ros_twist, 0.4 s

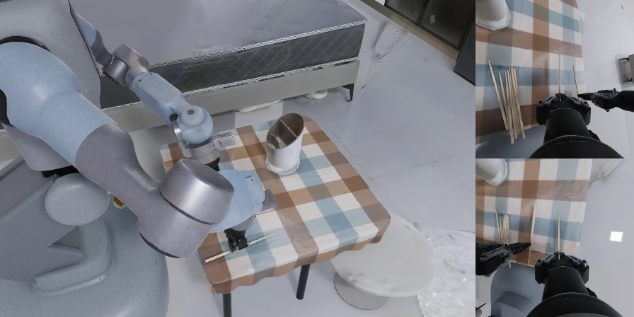R 346 -234 30, -2 21 -98, 8 -97 -21, 5. L 366 -135 52, 15 -39 -91, -8 -92 38, 4. Camera 121 -862 977, 26 69 -67, 93 -36 0

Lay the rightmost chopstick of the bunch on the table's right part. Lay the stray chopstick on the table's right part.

right_twist: {linear: {x: 0.001, y: -0.006, z: -0.021}, angular: {x: 0.00, y: 0.00, z: 0.00}}
right_gripper: {position: 0.000}
left_twist: {linear: {x: -0.003, y: -0.015, z: -0.044}, angular: {x: 0.01, y: 0.00, z: 0.01}}
left_gripper: {position: 0.000}
